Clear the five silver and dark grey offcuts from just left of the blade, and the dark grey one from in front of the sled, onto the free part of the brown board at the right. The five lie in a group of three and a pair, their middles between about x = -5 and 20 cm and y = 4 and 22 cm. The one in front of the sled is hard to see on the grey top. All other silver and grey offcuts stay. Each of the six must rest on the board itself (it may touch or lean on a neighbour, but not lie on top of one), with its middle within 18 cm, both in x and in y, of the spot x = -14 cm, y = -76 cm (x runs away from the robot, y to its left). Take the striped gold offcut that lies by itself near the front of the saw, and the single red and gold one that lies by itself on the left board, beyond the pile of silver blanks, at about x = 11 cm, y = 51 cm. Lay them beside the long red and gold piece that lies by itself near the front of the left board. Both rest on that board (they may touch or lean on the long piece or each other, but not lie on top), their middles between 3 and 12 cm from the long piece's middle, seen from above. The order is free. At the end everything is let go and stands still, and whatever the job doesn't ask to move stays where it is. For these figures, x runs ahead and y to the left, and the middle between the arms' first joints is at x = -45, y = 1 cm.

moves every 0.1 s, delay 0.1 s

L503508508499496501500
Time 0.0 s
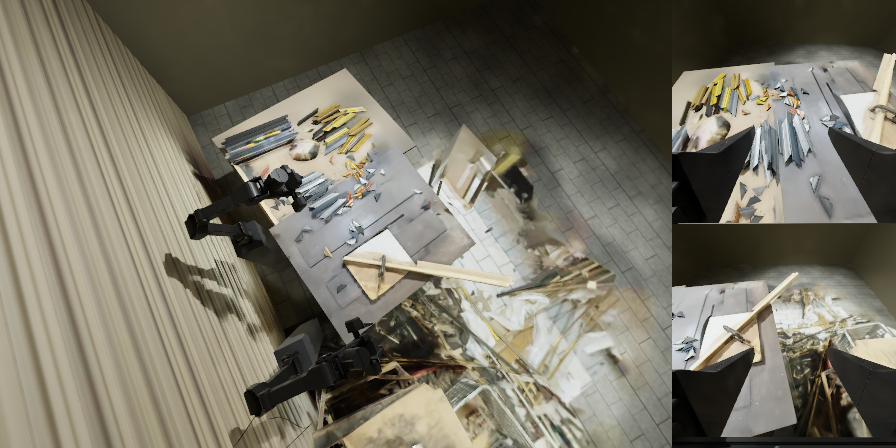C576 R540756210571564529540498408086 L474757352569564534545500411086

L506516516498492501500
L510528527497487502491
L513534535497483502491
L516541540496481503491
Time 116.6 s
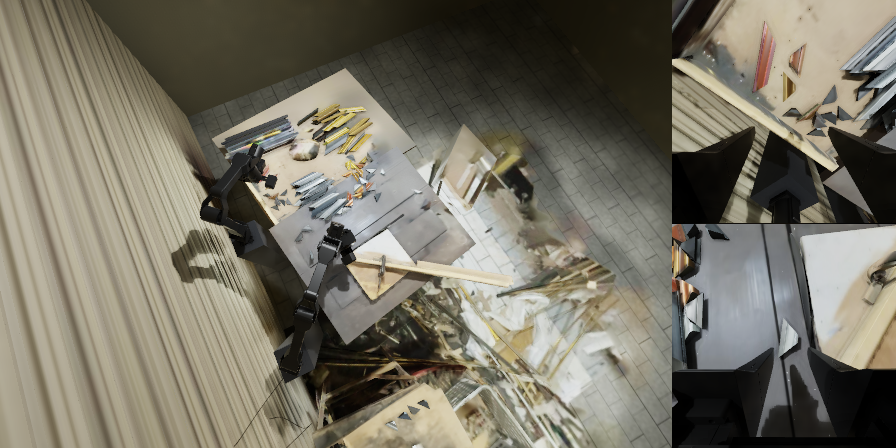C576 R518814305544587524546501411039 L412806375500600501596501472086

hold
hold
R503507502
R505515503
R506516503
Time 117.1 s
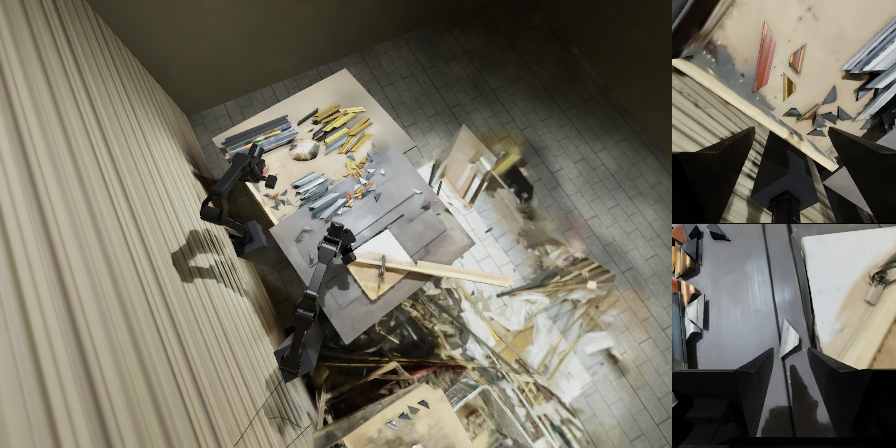C576 R519816305544586524546501411039 L412806375500600501596501472086

R505514503500499499500
R506511504
R507511504
R506511503
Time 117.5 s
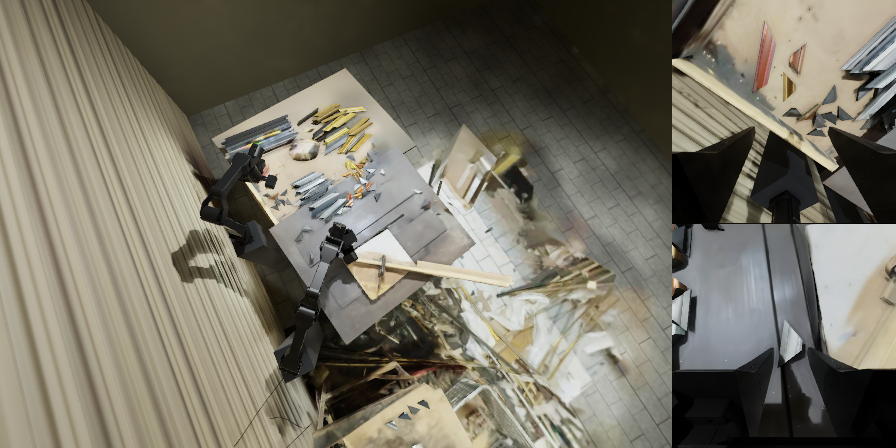C576 R521821306545586524547501412039 L412806375500600501596501472086

R505510503
R503506502
R501502501
R501500500500500500495
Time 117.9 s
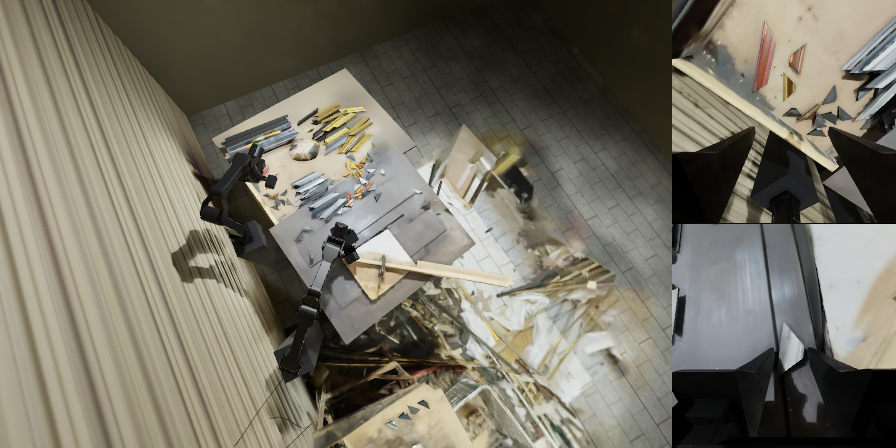C576 R522824307545586524547501412039 L412806375500600501596501472086

R501500500500500500495
R500501500500500500492
R500501500500500501492
R499500501500500500495
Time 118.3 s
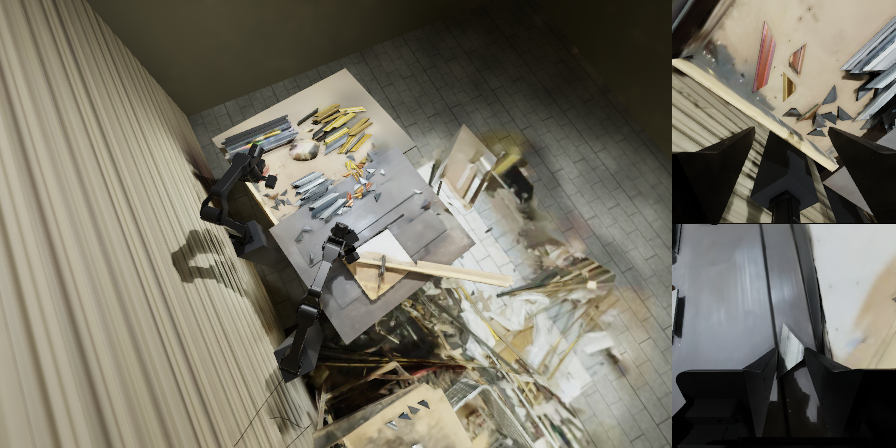C576 R523824307545586524547501412026 L412806375500600501596501472086

R500501500500500500492
R499500500500500500495
R500500500500500500495
R499495499500500500492
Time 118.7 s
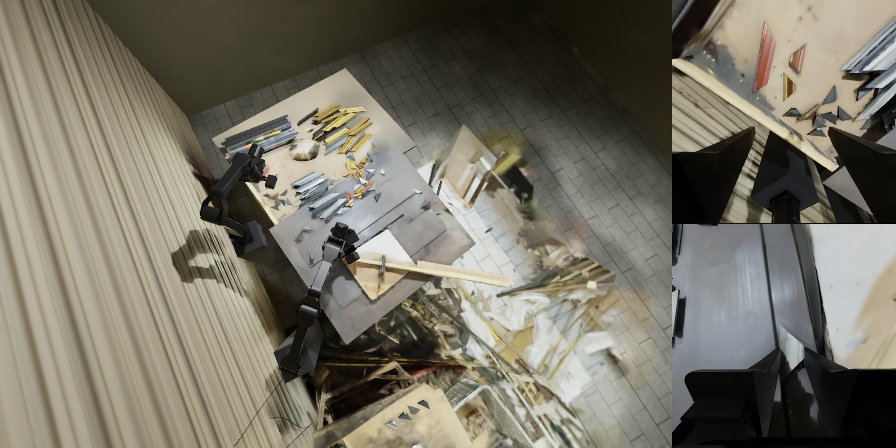C576 R523824307545586525547501412025 L412806375500600501596501472086

R498490498500500500495
R496484498500500500495
R496480498500500500506
R498486499
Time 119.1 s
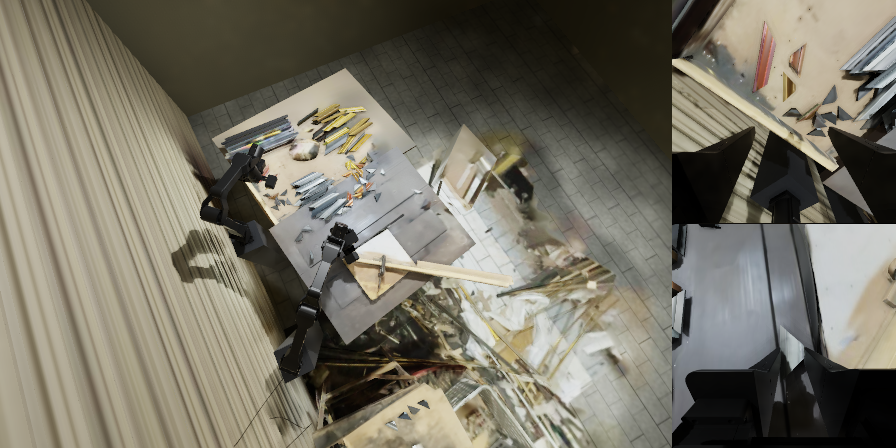C576 R521819306544586524547500412024 L412806375500600501596501472086

R500493500
hold
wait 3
R498489494
R494480487
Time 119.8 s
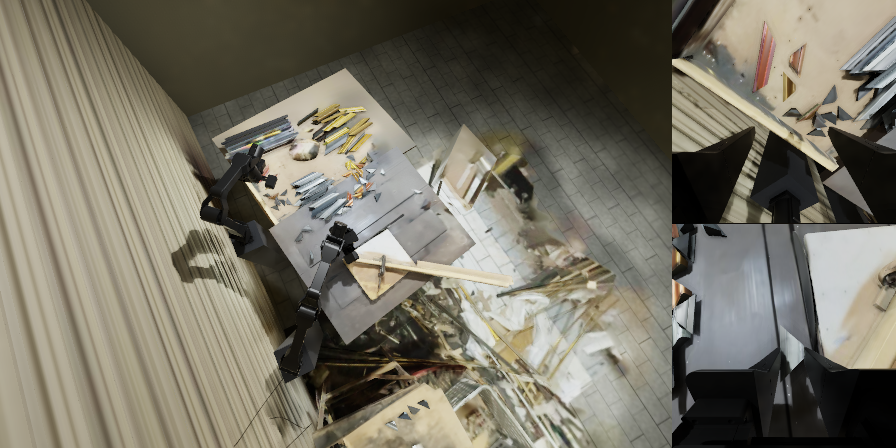C576 R521817305544586524547500412024 L412806375500600501596501472086

R496475468500501500500
R499476452
R505484440500504500500
R508493435500506500500
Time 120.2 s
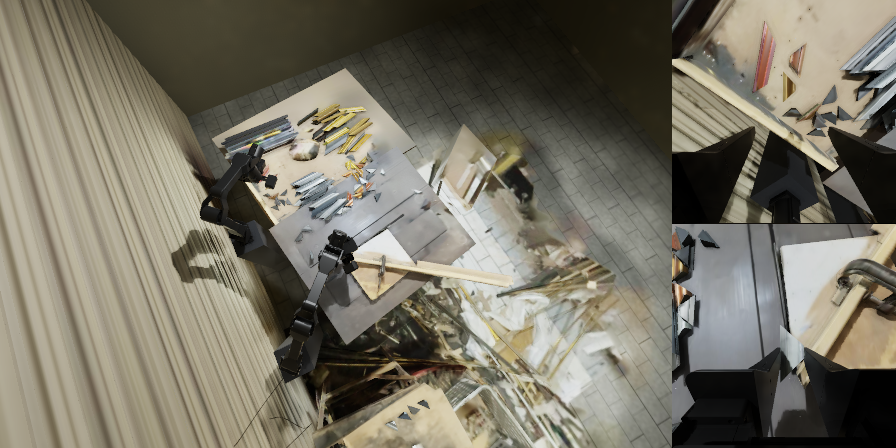C576 R520807289545586523545500411024 L412806375500600501596501472086

R510498433500508500500
R511500433500509500500
R512501432499510500500
R511501433499510500500
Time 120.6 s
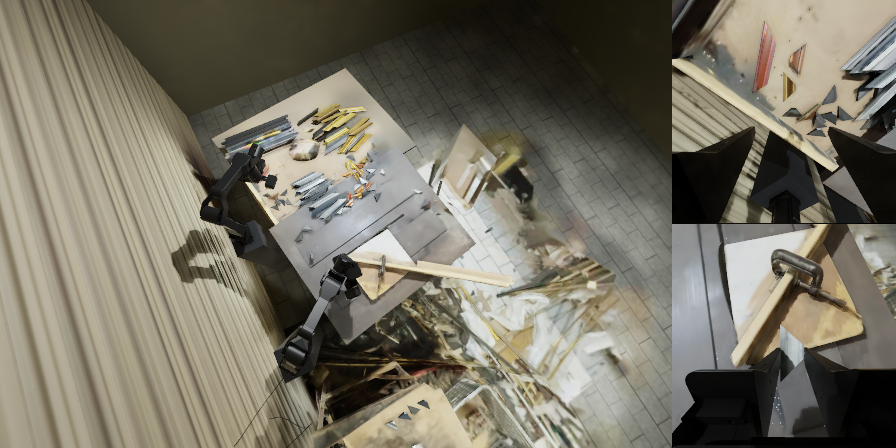C576 R525806261547586517533500406024 L412806375500600501596501472086

R511501433500511500500
R512500433500512500500
R512501432500514500500
R511501432500515500500
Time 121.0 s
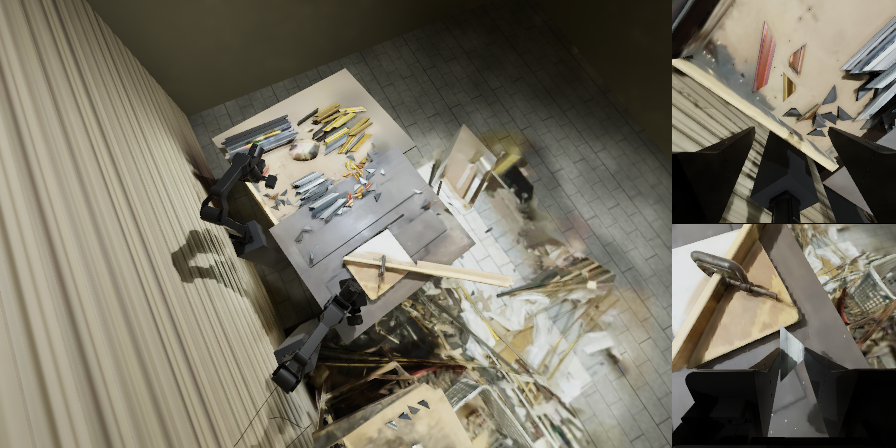C576 R529805233549587508516500401024 L412806375500600501596501472086

R511501433500517500500
R511500432500518500500
R511500432500519500500
R511500432500520500500
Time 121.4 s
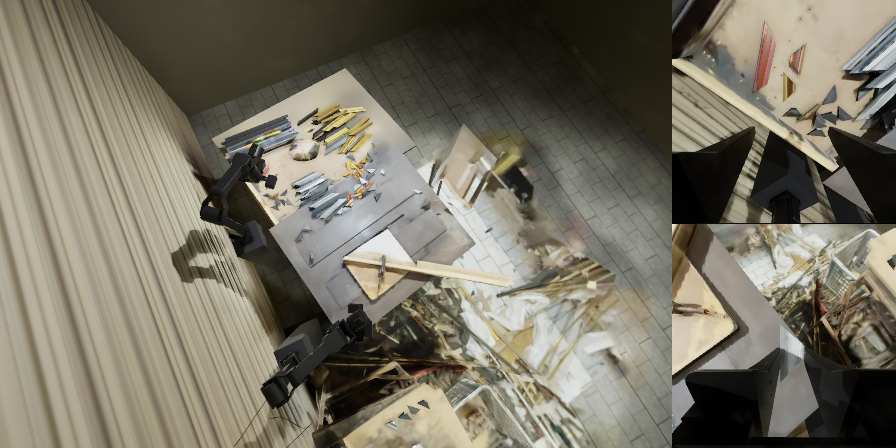C576 R534805206550587496491500400024 L412806375500600501596501472086

R511499431500521500500
R511499432500521500500
R511500431500521500500
R511499432500521499500
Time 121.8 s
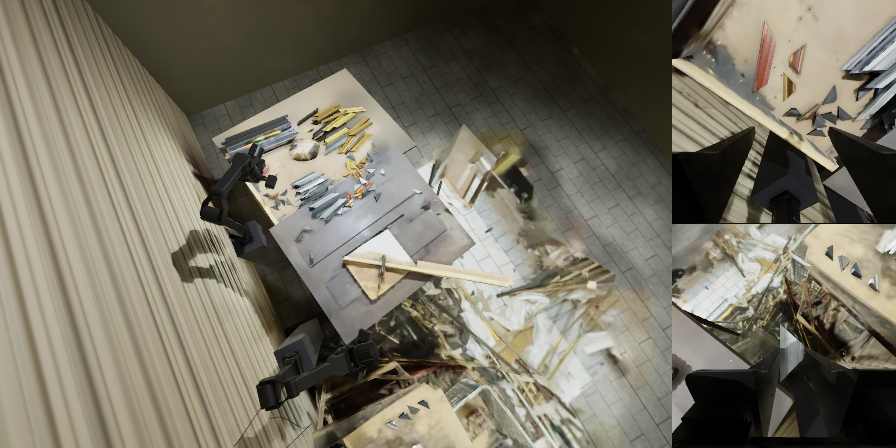C576 R538805178546587481462500407024 L412806375500600501596501472086

R511499432499520500500
R511499432500519500500
R511500432500517500500
R511501432500517499500
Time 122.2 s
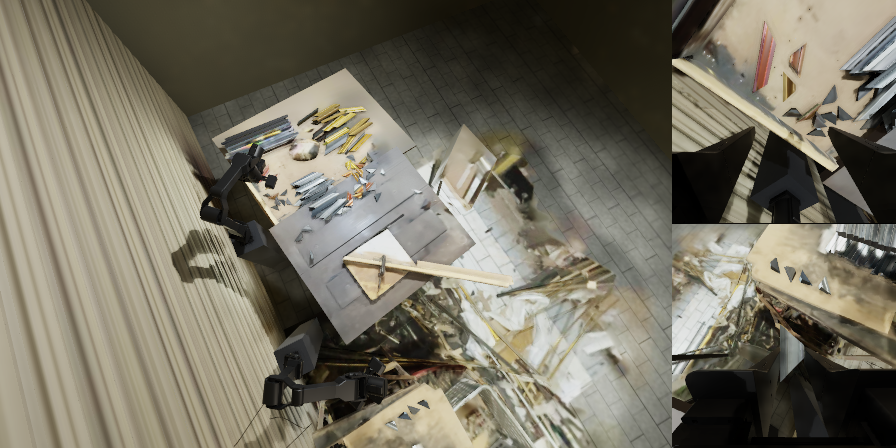C576 R541805150539587469438500421024 L412806375500600501596501472086

R512506433499515499500
R512512434499514500500
R513522437500511500500
R513530440500509500500
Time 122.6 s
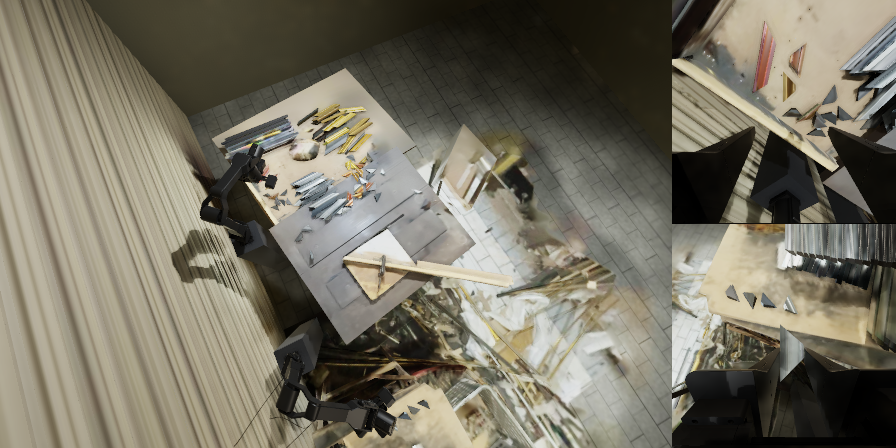C576 R545811123532586461424499435024 L412806375500600501596501472086

R513538445500508499500
R513542449499507499500
R511540459500504500500
R510536466500502500500
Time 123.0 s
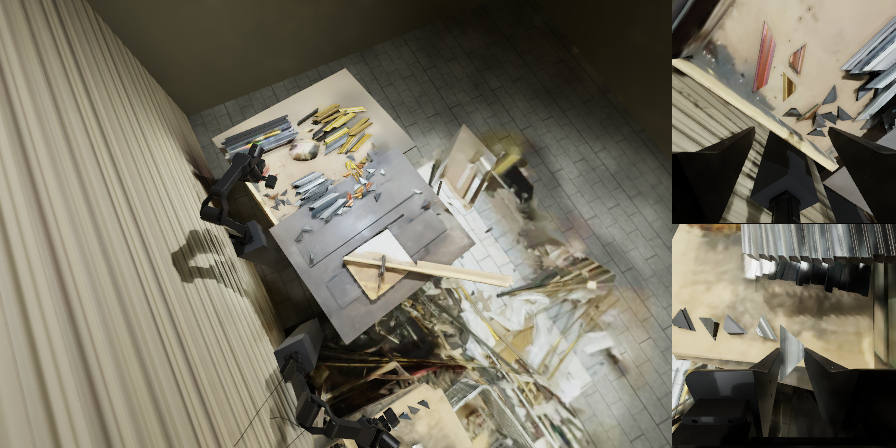C576 R549828103529586459418500442024 L412806375500600501596501472086

R507528478
R505523488
R504518494
R504517495500501500500
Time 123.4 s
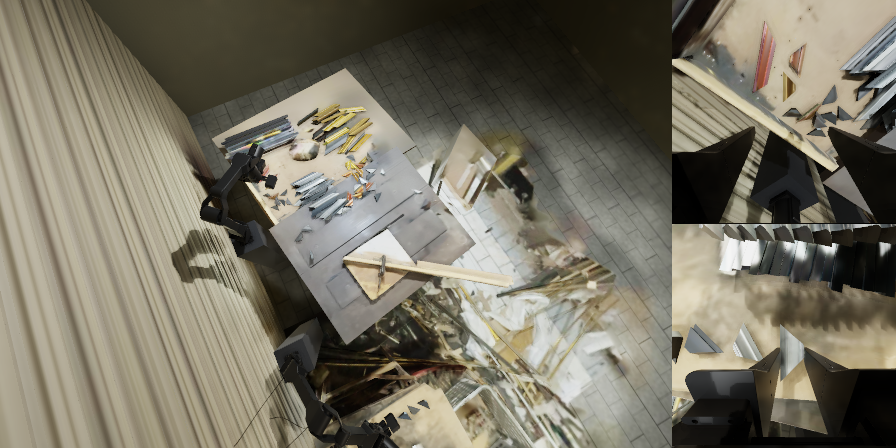C576 R551838097528587459418500443024 L412806375500600501596501472086

R502510497
R501502499
R500499500499500499514
R501499500499500499514
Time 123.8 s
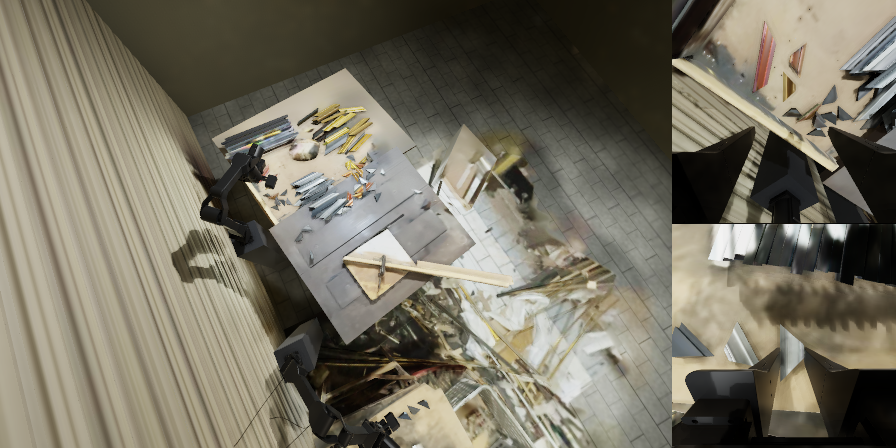C576 R552840097528587459418500443029 L412806375500600501596501472086

R501500500500500500509
hold
hold
hold
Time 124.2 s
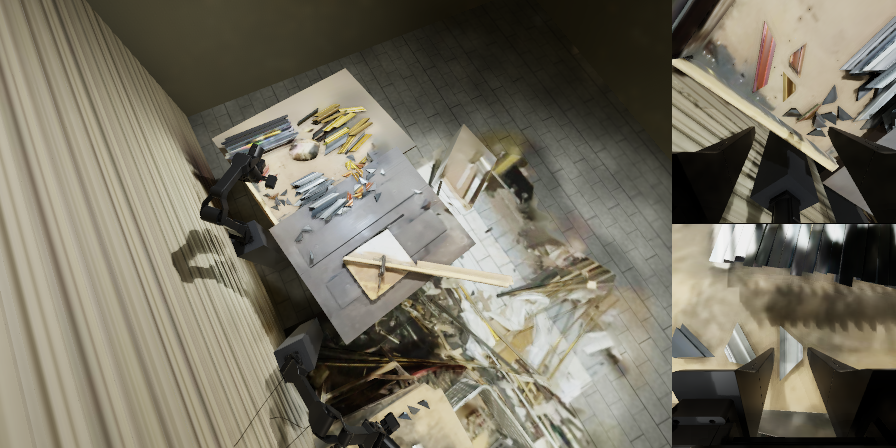C576 R552840097528586458418500443039 L412806375500600501596501472086

hold
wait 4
R497489504
R495477508
R490466520500496500500
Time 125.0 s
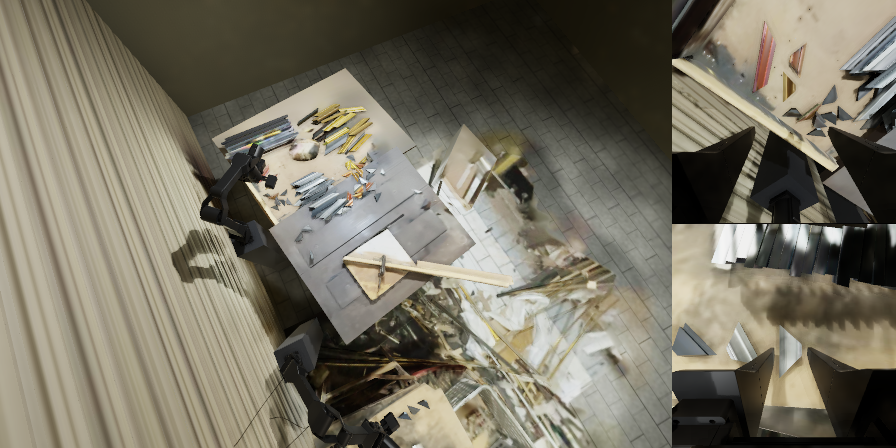C576 R551836098528587459418500443039 L412806375500600501596501472086

R485461530500492501500
R482458541501488501500
R480457546501486501500
R478461552501485502500
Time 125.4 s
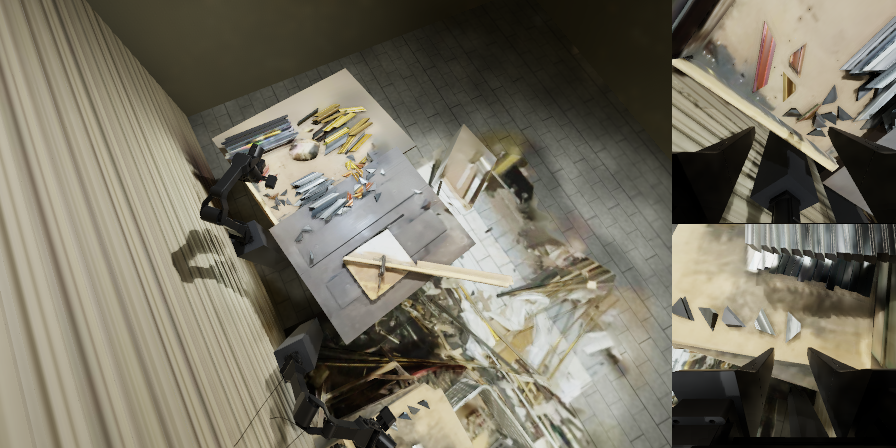C576 R545819113533587464426500432039 L412806375500600501596501472086

R477464555500483502500
R475474558500481502500
R475479561501479502500
R474488563501477502500
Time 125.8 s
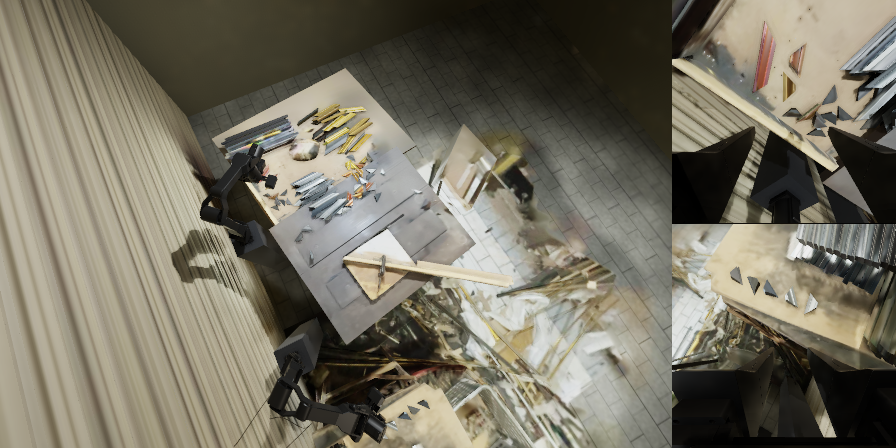C576 R535807136538588474446498416039 L412806375500600501596501472086

R474494564500476502500
R474499564500473502500
R473500564500471502500
R474500564500469502500
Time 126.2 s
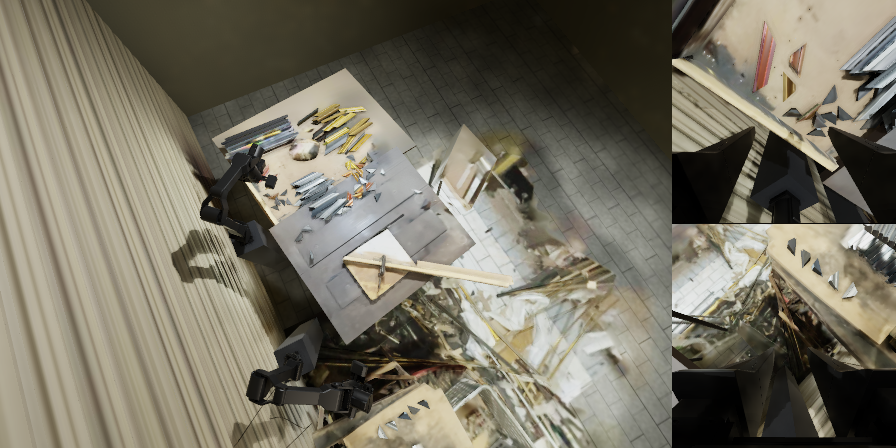C576 R525805162543590490481498402039 L412806375500600501596501472086

R474500563500467502500
R475499560500466502500
R476499558500466501500
R476500556499466501500
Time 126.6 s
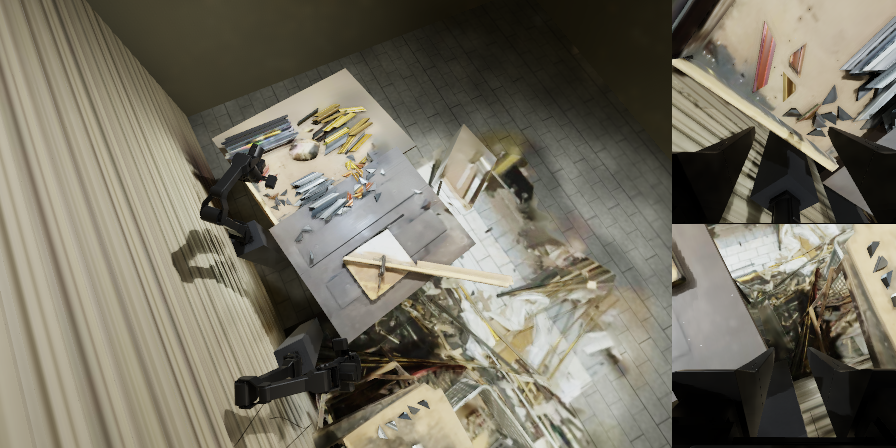C576 R516805186541591509527498404039 L412806375500600501596501472086

R476500555499466501500
R476500555499466501500
R476500556499466501500
R476500558499466501500
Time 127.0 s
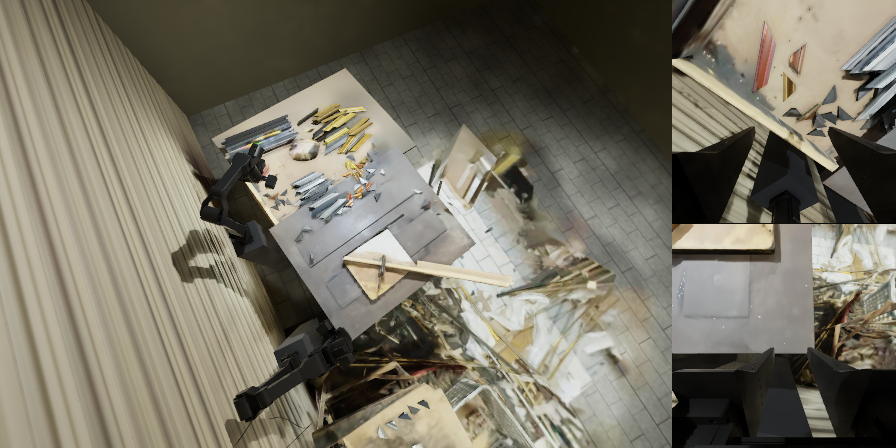C576 R506805209531592525568497427039 L412806375500600501596501472086

R475499559499466501500
R473499562499468500500
R472499564499469500500
R473499564499471500500
